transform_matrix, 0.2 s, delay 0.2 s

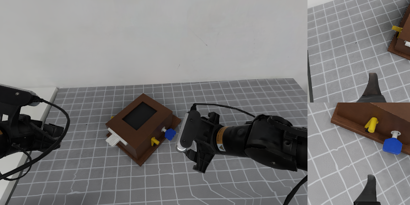R 239 -49 175, 43 38 -81, 87 -40 28, 58. L 228 293 266, 65 -5 -76, -25 -96 -15, 45. Camera 11 38 597, 66 2 -75, 0 -100 -3
right matrix: 0.217 0.874 0.434 0.239 0.833 -0.398 0.385 -0.049 0.509 0.278 -0.814 0.175; gripper: 0.058
left matrix: 0.717 -0.249 0.652 0.228 -0.284 -0.957 -0.053 0.293 0.637 -0.147 -0.757 0.266; gripper: 0.045

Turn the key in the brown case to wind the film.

right matrix: 0.211 0.881 0.424 0.253 0.723 -0.432 0.539 0.004 0.658 0.193 -0.728 0.140; gripper: 0.059
left matrix: 0.718 -0.249 0.650 0.228 -0.284 -0.957 -0.054 0.293 0.636 -0.146 -0.758 0.266
